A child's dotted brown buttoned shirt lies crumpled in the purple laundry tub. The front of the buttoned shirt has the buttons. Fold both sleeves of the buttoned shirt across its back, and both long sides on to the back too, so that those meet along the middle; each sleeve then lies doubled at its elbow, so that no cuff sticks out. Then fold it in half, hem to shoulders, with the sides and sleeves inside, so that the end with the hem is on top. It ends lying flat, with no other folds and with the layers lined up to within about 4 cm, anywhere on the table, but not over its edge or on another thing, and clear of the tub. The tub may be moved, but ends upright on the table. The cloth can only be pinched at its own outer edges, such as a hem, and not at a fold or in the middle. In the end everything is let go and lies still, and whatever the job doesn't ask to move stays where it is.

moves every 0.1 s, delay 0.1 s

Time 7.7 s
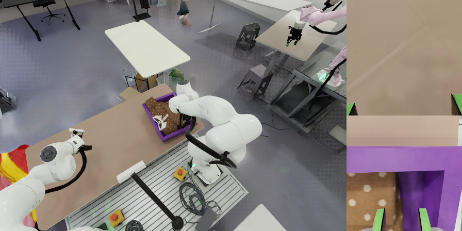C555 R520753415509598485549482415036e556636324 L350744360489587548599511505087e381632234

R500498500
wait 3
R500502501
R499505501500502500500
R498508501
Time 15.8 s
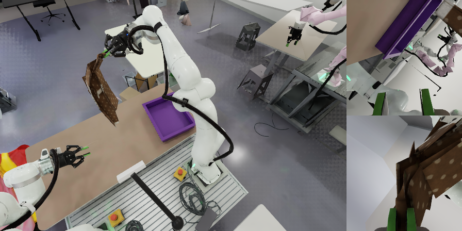C555 R409618425433518428565560454011e523643383 L374723345577530557477430568034e378632227

R494497499 L503497500501497495500
R498499500
hold
hold
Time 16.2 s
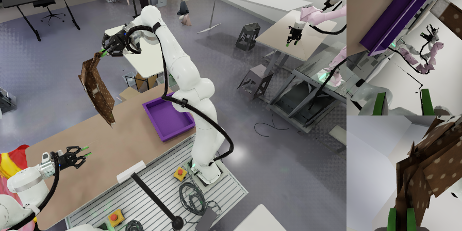C555 R408616424432517429565559452011e522643382 L375722345576524561469431566034e377632226

hold
hold
hold
hold
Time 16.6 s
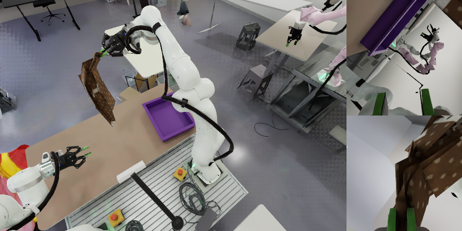C555 R407616424432517429565559451011e522644383 L375722345576524560469431566035e377632226

hold
hold
hold
hold
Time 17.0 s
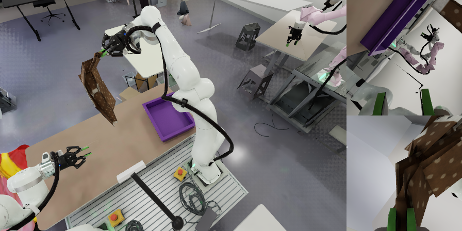C555 R407616424432516429565559451011e522644383 L375722345576524560469431566035e377632226

hold
hold
hold
hold
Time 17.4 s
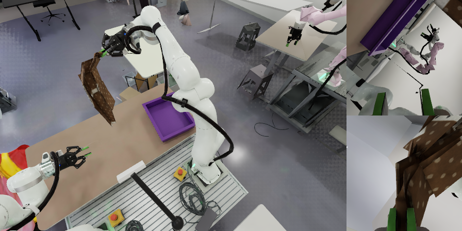C555 R407616424432516429565559451011e522644383 L375722345576524560469431566035e377632225

hold
hold
hold
hold
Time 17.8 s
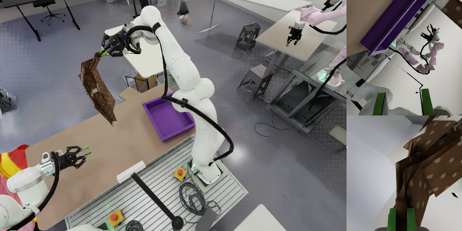C555 R407616424432516429565559451011e522644383 L375722345576524560469431566035e377632225

hold
hold
hold
hold
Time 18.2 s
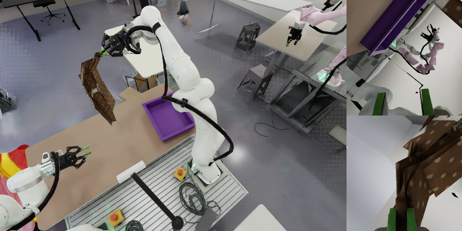C555 R407616424432516429565559451011e522644383 L375722345576524560469431566035e377632225

hold
hold
hold
hold
hold
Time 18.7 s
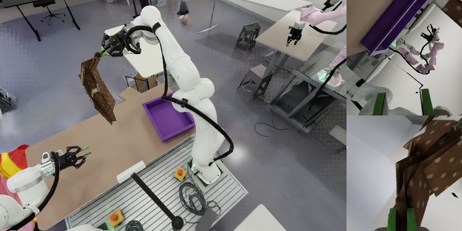C555 R407616424432516429565559451011e522644383 L375722345576524560469431566035e377632226

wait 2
L500501511487497491500
L501502521473495481500
L501502529469495479500
L500502528470495479500
L499501525470495479500
